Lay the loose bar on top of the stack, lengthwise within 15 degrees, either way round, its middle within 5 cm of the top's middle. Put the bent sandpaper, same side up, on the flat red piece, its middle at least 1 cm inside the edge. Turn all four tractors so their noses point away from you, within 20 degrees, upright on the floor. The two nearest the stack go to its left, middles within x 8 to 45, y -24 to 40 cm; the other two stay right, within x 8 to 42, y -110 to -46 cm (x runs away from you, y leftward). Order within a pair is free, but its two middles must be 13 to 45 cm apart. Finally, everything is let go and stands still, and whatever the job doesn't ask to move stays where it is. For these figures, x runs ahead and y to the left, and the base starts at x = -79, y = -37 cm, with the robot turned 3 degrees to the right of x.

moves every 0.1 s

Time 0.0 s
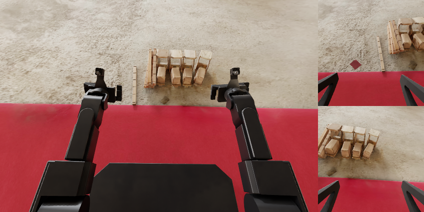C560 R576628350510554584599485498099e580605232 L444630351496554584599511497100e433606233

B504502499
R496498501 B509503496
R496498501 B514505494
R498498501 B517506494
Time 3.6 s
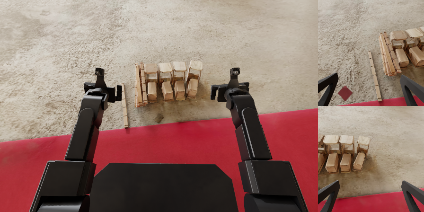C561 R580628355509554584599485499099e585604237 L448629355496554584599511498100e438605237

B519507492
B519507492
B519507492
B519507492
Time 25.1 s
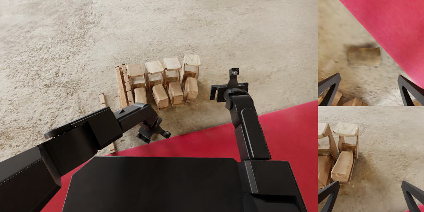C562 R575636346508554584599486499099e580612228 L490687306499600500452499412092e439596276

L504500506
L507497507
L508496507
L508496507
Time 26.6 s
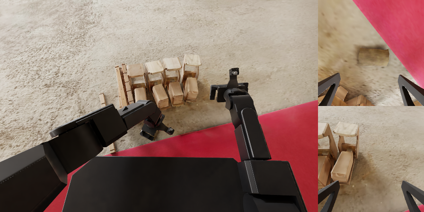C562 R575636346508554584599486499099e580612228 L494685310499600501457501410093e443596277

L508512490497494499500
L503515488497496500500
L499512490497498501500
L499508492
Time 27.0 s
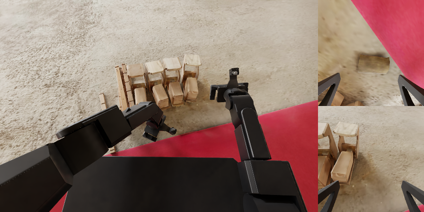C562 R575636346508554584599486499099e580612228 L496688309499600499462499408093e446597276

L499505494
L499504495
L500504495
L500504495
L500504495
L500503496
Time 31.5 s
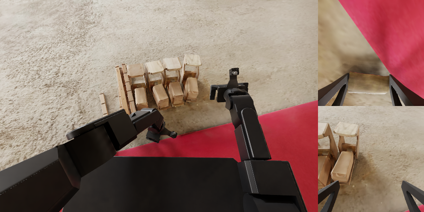C562 R575636346508554584599486499099e580612228 L497696306500600498467498406063e450598275

L488491498
L485487497
L484485495
L476476494
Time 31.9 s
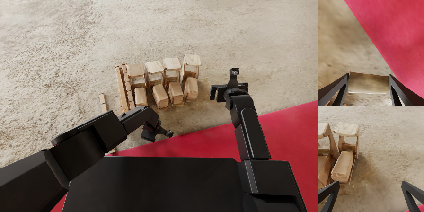C562 R575636346508554584599486499099e580612228 L491689304499600497467497406063e440599272

L468469493
L455468493503500498500
L448470491
L444479489
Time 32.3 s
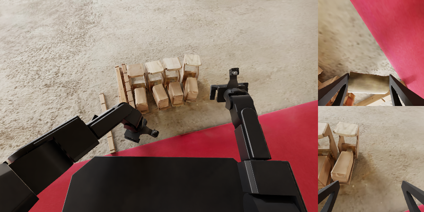C562 R575636346508554584599486499099e580612228 L473678300501600497467498406063e420597263

L445488490
L444495488
L443498487
L440501486
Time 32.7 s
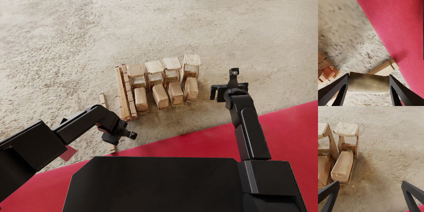C562 R575636346508554584599486499099e580612228 L451675297503600498468499405063e402590256

L440502485
L441502484
L440501484500500503500
L440501484
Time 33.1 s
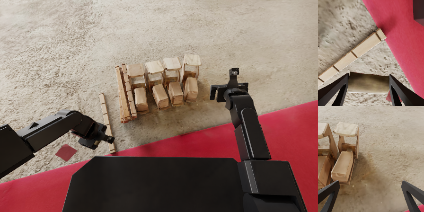C562 R575636346508554584599486499099e580612228 L428675293502600499468500405063e389580251

L441502483
L440508483
L438514483
L436525481499499503500
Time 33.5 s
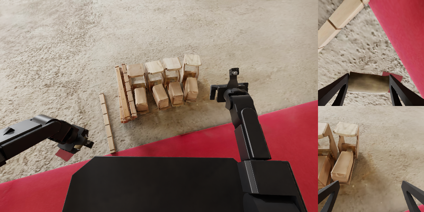C562 R575636346508554584599486499099e580612228 L408678290504600502466503406063e382572248

L435533480499499504500
L442538478497498505500
L450539481497498504500
L469533487498498502500
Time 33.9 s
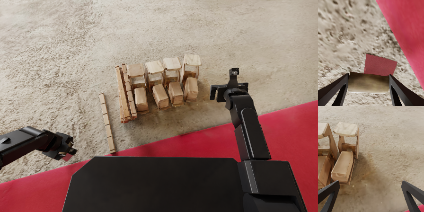C562 R575636346508554584599486499099e580612228 L388690285502600502467502406063e383574249

L483527490498498502500
L491516495
L494510496
L498505499
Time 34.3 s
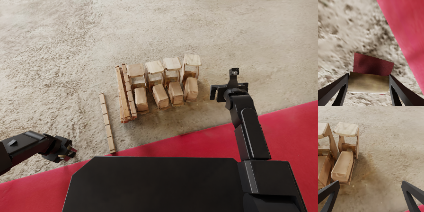C562 R575636346508554584599486499099e580612228 L384695283501600501469501405063e387577250

L501504500
L503504500
L502503501
L501502500
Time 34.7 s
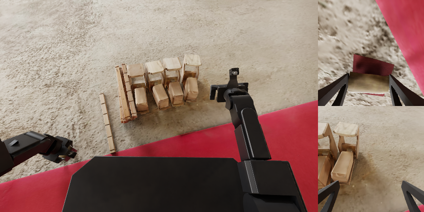C562 R575636346508554584599486499099e580612228 L385696283500600500468500405063e387578250

hold
hold
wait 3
L500501500500500500532
L500501501500500500532
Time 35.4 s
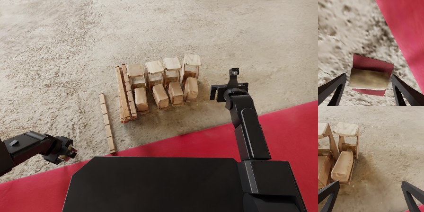C562 R575636346508554584599486499099e580612228 L385696283500600500468500405081e387578250

L500501500500500500520
hold
hold
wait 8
L500496500500502501500
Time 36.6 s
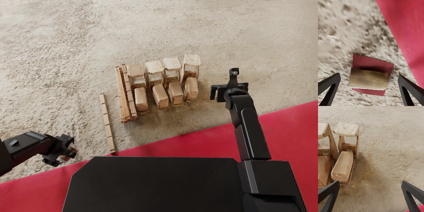C562 R575636346508554584599486499099e580612228 L385696283500600500468500405093e387577250

L500491501500504501500
L505479505502509500500
L500468506503511502500
L507464514503515501500
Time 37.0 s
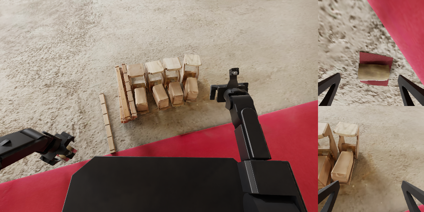C562 R575636346508554584599486499099e580612228 L386688283498600501456500410093e383572249

L520467521503518501500
L535475536505518500500
L541482543505519500500
L539491541504518501493
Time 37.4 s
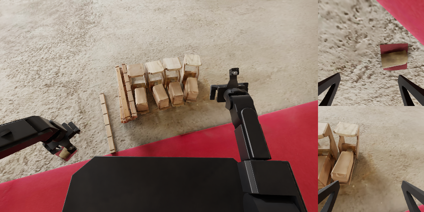C562 R575636346508554584599486499099e580612228 L393679293495600506437501422093e381567253

L546498541503519500493
L548501539502519500488
L543500541503518502492
L537499540504517503489
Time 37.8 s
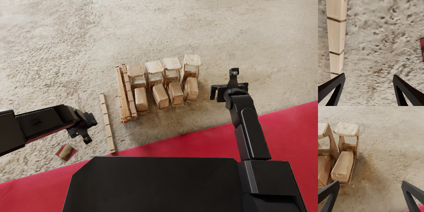C562 R575636346508554584599486499099e580612228 L413678310495599512416502445075e391571266

L534500538503516503493
L528501533502514503493
L524500531502512503500
L514500522501508503500
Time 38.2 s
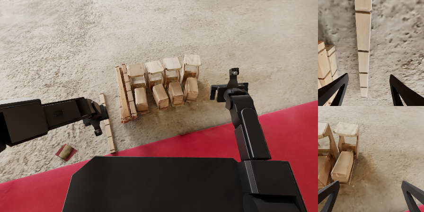C562 R575636346508554584599486499099e580612228 L426679322495599515407500463066e400572276

L508500516501505502500
L501500509501502502500
L498500505
L499499504
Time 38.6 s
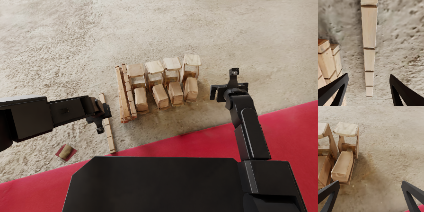C562 R575636346508554584599486499099e580612228 L427679324494599515406500466066e403572278

L499499504
L499499504
L499499504
L499500504
L500500503
hold
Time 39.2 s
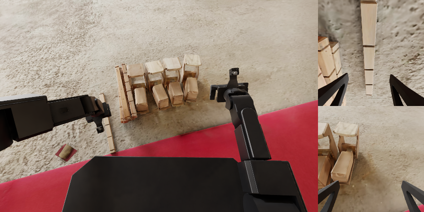C562 R575636346508554584599486499099e580612228 L427678325494599516406499465066e403572278

hold
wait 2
L501505499
L501508499
L500517496
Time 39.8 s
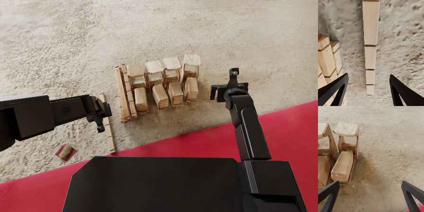C562 R575636346508554584599486499099e580612228 L427679326494598516406499466066e404573279

L500524493
L498531491
L497537487
L494532489
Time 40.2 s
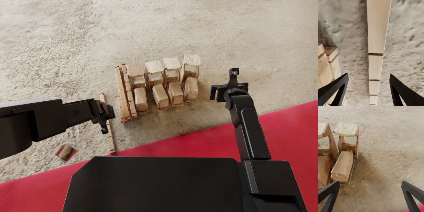C562 R575636346508554584599486499099e580612228 L429688327495598517406501467066e411578280

L492526492
L491518494
L493514493
L495510490
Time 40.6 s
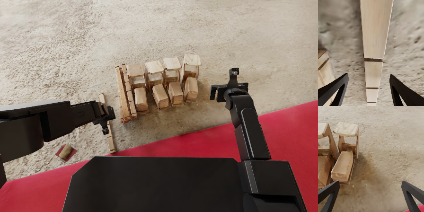C562 R575636346508554584599486499099e580612228 L428692328493598518406500466066e415581280

L497509489
L499508489
L498508490
L499508490
L499507489
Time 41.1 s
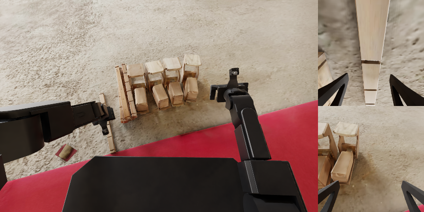C562 R575636346508554584599486499099e580612228 L427693327493598517406499465066e416581280

L500506492
L500503497
hold
hold
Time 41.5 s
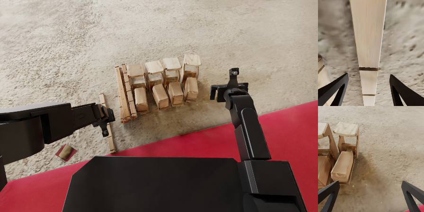C562 R575636346508554584599486499099e580612228 L427694326493598516406499465066e416582280

L500501500501500499460
L500501500501500499460
L498501499500500500460
L499501499500500500471
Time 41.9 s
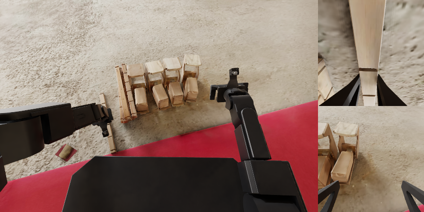C562 R575636346508554584599486499099e580612228 L428694325494598516406500466025e416582280

L500501500500500500477
L500501500500500500477
L499501500500500500477
L499498500
L499495500
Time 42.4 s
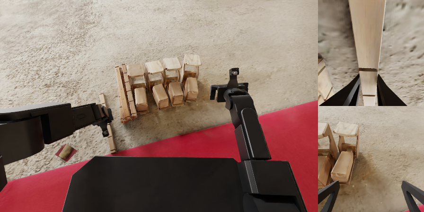C562 R575636346508554584599486499099e580612228 L428694325493598516406499466025e415582280

L502484502
L500474504
L505461511501502498490
L511451523502502498490
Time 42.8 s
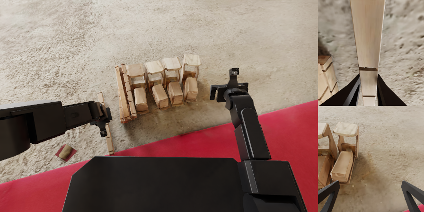C562 R575636346508554584599486499099e580612228 L428686323492599513406496466025e409577280

L521439542504503497490
L527436550504503497490
L530444554504503497490
L532454556503503498490
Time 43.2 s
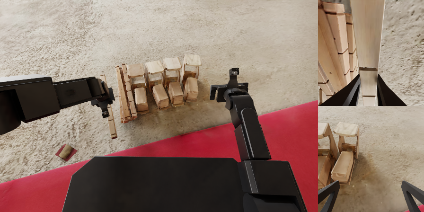C562 R575636346508554584599486499099e580612228 L437664340495599514405499469025e409566288

L532471553502503499490
L531482552503502500490
L516497541
L507506534503499502490
